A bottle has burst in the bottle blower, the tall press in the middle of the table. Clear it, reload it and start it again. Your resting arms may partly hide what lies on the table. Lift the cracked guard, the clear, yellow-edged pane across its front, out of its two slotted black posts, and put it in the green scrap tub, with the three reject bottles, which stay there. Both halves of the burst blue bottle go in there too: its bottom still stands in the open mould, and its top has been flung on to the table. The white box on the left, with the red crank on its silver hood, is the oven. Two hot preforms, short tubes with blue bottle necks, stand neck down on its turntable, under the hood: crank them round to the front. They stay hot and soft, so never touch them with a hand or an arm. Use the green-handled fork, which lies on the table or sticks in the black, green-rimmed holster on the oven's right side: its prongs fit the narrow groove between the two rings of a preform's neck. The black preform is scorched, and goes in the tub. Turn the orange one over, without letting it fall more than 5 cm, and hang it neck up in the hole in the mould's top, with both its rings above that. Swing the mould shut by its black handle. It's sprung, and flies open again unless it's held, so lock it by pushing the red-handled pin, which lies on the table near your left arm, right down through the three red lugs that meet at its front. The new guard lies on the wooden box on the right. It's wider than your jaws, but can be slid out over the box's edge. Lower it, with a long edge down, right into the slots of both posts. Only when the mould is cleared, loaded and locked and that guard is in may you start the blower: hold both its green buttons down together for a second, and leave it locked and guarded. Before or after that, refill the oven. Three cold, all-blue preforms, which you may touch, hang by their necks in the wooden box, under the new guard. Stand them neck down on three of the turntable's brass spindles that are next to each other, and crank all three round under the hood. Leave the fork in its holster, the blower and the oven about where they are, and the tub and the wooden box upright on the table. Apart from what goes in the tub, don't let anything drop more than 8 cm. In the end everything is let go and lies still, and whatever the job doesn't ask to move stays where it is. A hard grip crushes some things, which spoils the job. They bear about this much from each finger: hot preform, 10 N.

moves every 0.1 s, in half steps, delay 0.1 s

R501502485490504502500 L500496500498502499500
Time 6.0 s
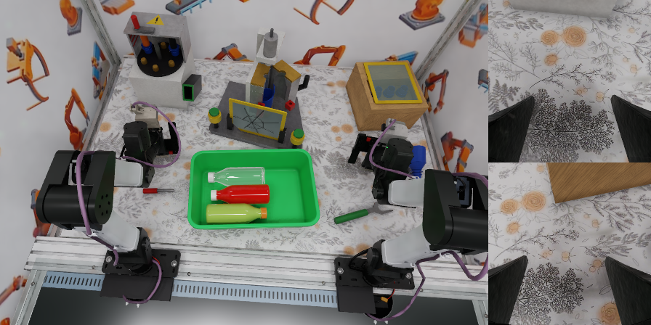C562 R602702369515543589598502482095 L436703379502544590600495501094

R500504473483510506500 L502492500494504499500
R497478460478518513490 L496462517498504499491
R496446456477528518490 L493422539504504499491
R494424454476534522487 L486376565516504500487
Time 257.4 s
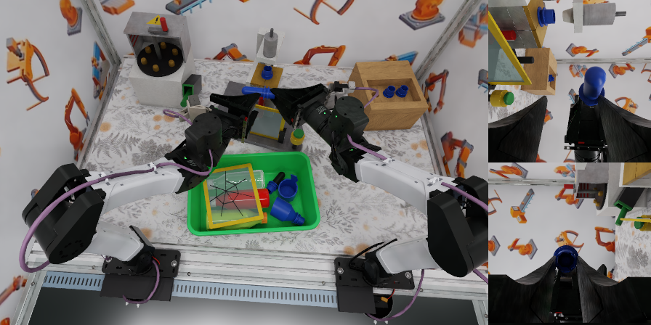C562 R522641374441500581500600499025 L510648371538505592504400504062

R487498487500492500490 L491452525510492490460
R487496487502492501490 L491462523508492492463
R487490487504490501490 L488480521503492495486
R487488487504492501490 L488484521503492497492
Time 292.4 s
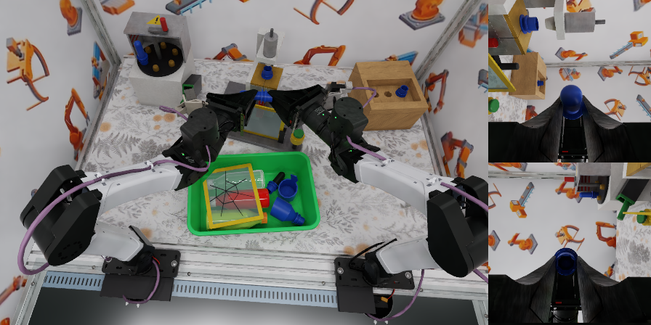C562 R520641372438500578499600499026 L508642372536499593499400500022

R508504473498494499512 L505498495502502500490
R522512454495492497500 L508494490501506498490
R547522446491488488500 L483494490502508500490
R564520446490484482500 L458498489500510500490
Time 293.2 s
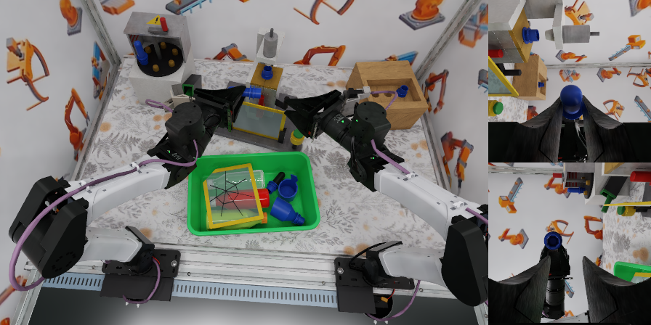C562 R531646366436510576509599494039 L500640374537500593501400500022

R569514521499490467500 L464530506500506529490
R563492524507488468500 L469528509503506532490
R564488530509490467500 L472526513504506536490
R548498522506490474500 L483514508507506529490
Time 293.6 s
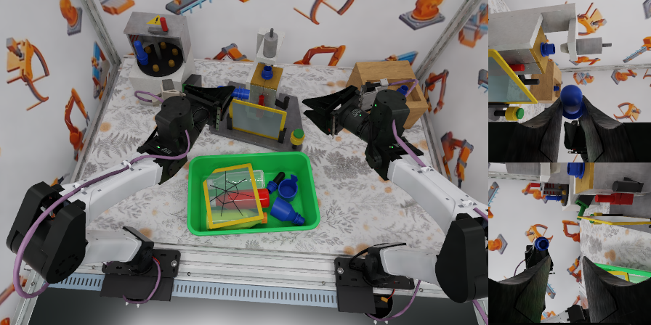C562 R544649371439521576525597493039 L493644377536507593513401502022

R550506521504490472500 L484502510509506529490
R555508524503490470500 L481492515513506530490
R570502535504492466500 L472488523514504534490
R551498523504492474500 L481490517512504526490
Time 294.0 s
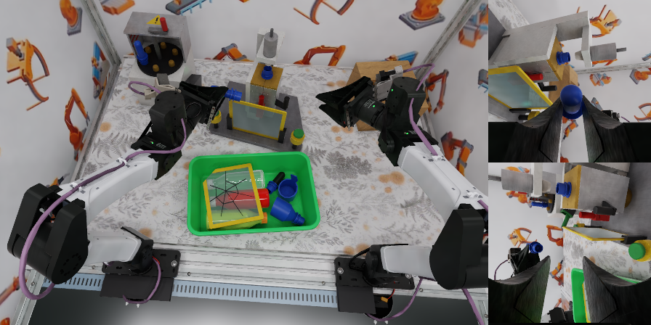C562 R554649376443528577539592496039 L488647380535511593527404501022

R550506519502490473500 L484494518511506528490
R555514518500488471500 L480500521509506531490
R570512527499490467500 L474500529510504535490
R577514530498490466500 L470504531510504537490
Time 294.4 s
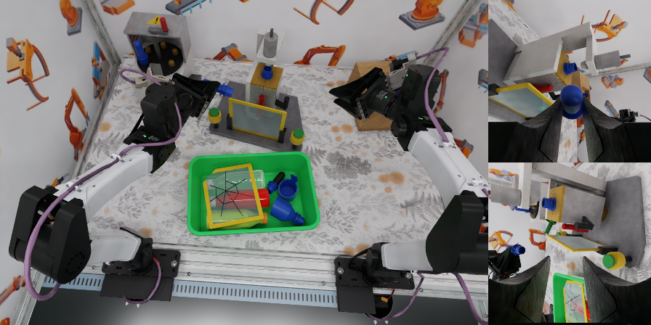C562 R564650381447534578552585498039 L482646384533512594539408498022

R573518524496488464500 L472508531509506541490
R572522520494488464500 L472510531509506541490
R576530517492488465500 L472508531509504541490
R578532517490490463500 L472508531511504540490
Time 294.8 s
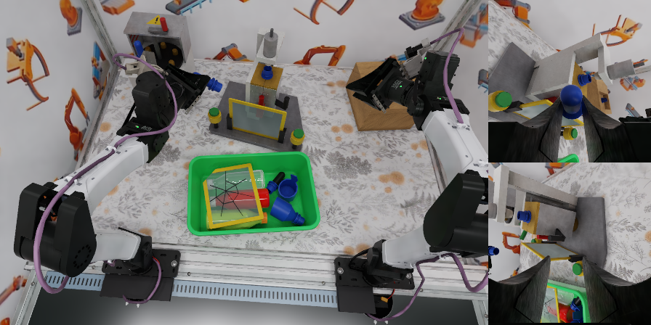C562 R577652388454543577567574499039 L476646389530514594554416495022

R578534517488492466500 L471508533509504541490
R582532518490492463500 L469508534509504541490
R586532519489494461500 L469506536509504541490
R589530522491496461500 L471506533511504540490
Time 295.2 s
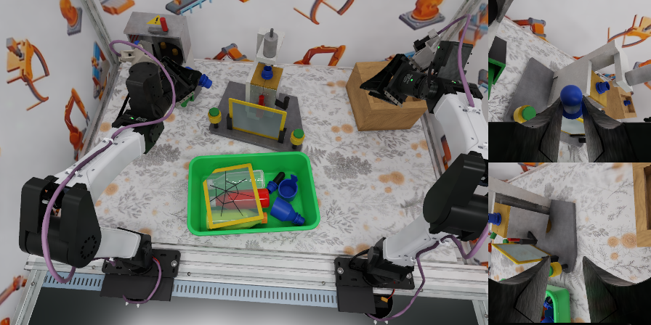C562 R591656393461554575581559499039 L468647394526516595570429493022

R592528524491496461500 L469508536509504541490
R592526524493496461500 L467508536509504541490
R592524526493496461500 L467506536509504541490
R592524526493496461500 L467504536511504540490
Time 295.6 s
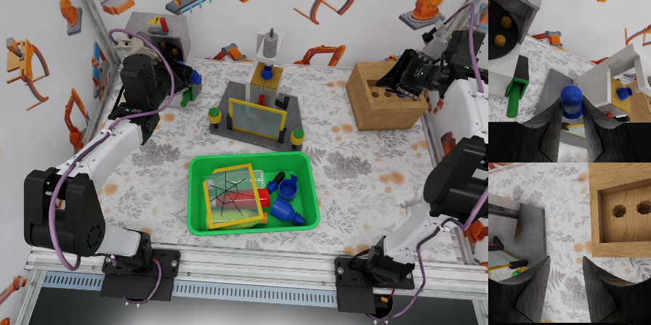C562 R602658398471560574590544500039 L463647399523518596581441492022

R593524528495496460500 L468502538512504542490
R593524528493496463500 L466500539511502540490
R595524529495498462500 L464498541514502542490
R594522534497498462500 L464498541514502542490
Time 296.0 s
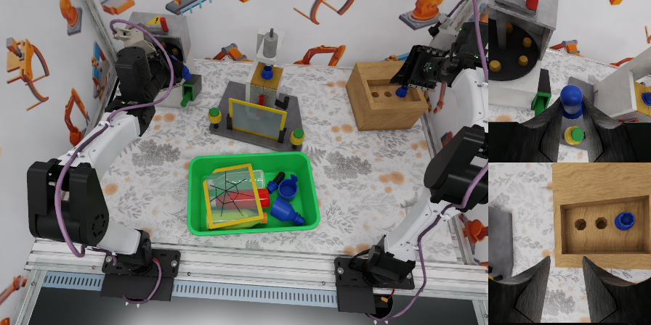C562 R615660404482565574597525502039 L456648404519518596590457490022

R592520532498498464500 L464498541514502542490
R586526542500496465500 L461496546514502544490
R583530549503496467500 L458492551517500547490
R562530537501498477500 L471490542515502538490
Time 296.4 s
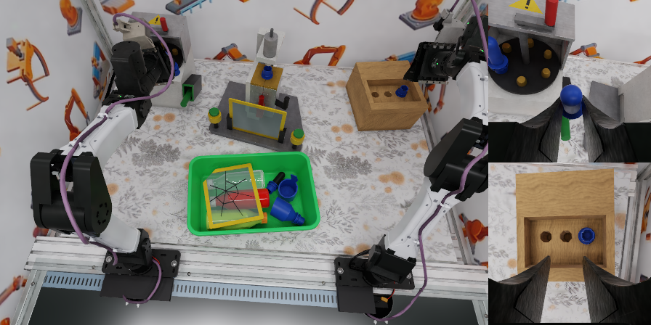C562 R627662410492566575600507504039 L449649409515519597596475490022

R541544536501498485500 L476494547516502535490
R525554539502498491500 L478494554516502533490
R521538536504498493500 L485490549516502525490
R513542532503498497500 L490498554515502519490
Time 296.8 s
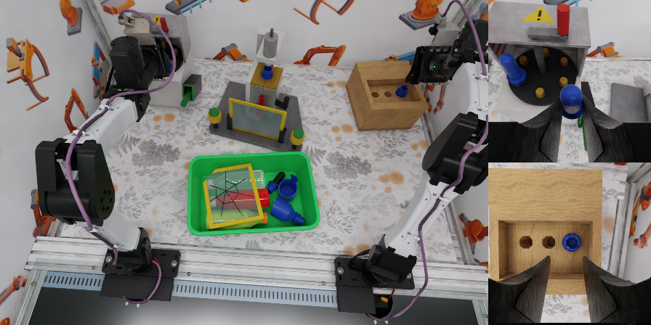C562 R632669414495567574600501506039 L444651414512520597599491490022

R508540525 L494498555516502515490
R507532521 L498494552515502513490
R506530515 L501498547514502509490
R505530511 L504498542512502506490
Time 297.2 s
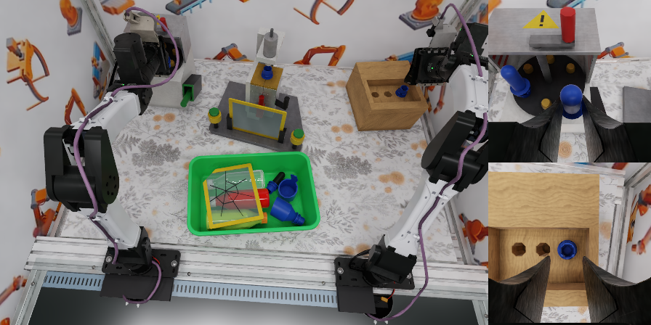C562 R633671417496566575600499506039 L443654420511520597599497489022

R504532507 L506494542513500505490
R503532505 L505496540513500503490
R501530504 L506498534511500504490
R500518502 L504492528511500504490
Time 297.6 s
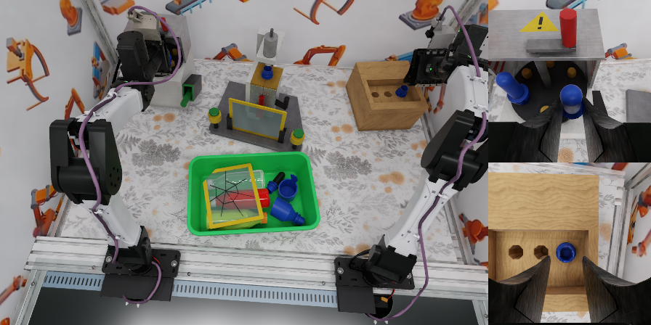C562 R633674418496566575600499506039 L443656424511520597599497489022

R500504502 L506492527511500504490
R500496502 L506492527511502504490
R500494500 L507498531511500504490
R500496500 L507502529509502504490
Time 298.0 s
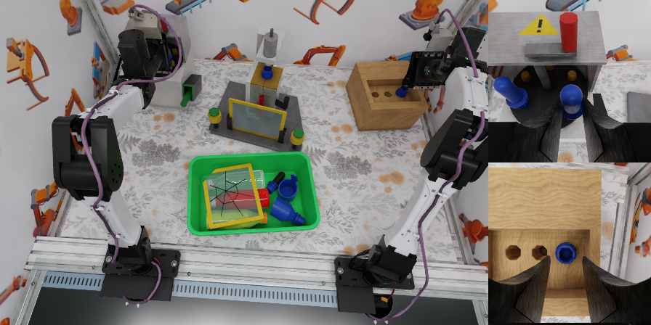C562 R633676418496566575600500506039 L443656426511520597599497489022

R500496500 L506498525509502504490
L507492521511502504490
L506490517511500504490
L506492515511500504490
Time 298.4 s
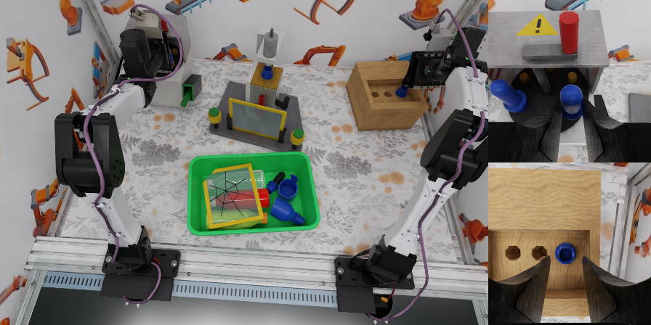C562 R633676418496566575600500506039 L443657428511520597599498489022

R500496500 L506492515511500504490
L506492515511500504490
L507494513509500502490
L506494509507500503490
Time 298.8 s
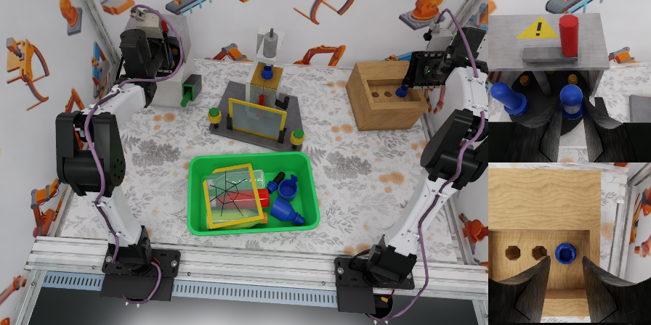C562 R633676418496566575600500506039 L443657429511519598599499489022

L503492505
L503492503
L502496501
hold
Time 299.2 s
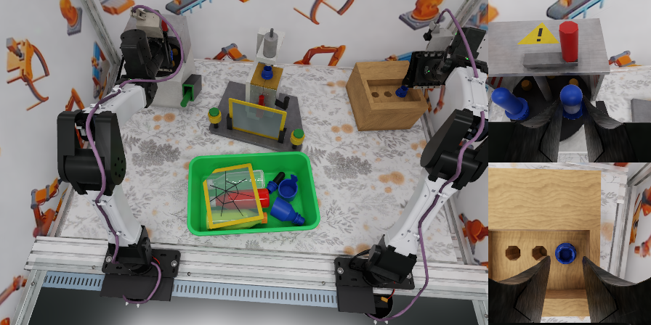C562 R633676418496566575600500506039 L443656430511516598599500488022

hold
hold
R499502506 L502506501
R501506512502500500500 L503512503496500499490
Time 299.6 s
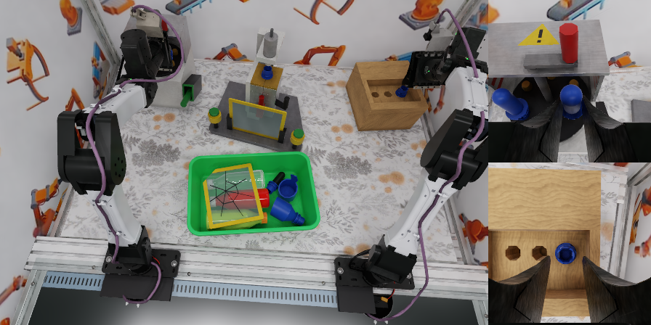C562 R633676418496566575600500506039 L443656430511516598599500489022

R502518516 L503518505
R503528520 L503518505
R503528520 L505516503
R500528516 L504508501
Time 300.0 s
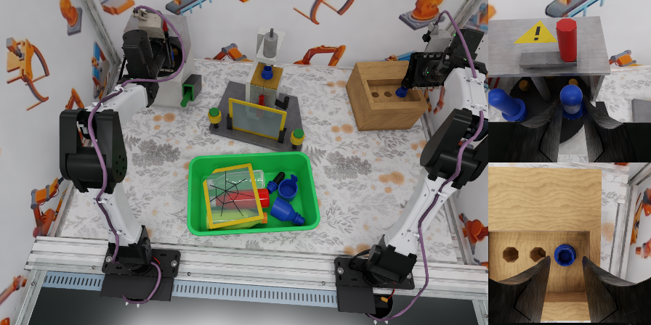C562 R634678419496567574600500506039 L444658431511517598599500489022

R498524511
R496526507 L502498501
R495530503
R494530499
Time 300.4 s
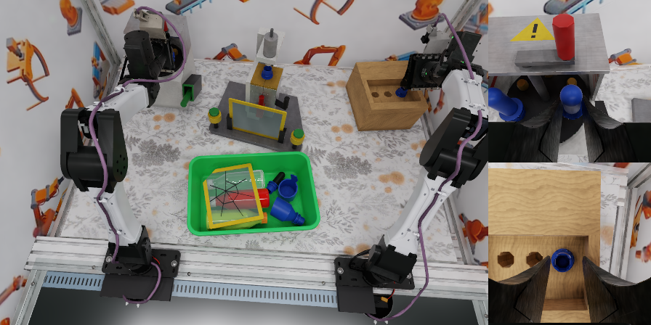C562 R634680420496566575600499506039 L444658431511517598599500489022

R494528499498500500500
R493528497
R494520499 L500504498
R494516499
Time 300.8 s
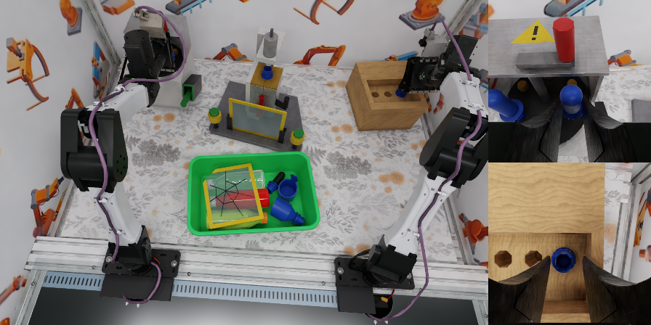C562 R634682420496566575600500506039 L444658431511517598599500489022

R494514501
R494514501
R494514499
R494512499
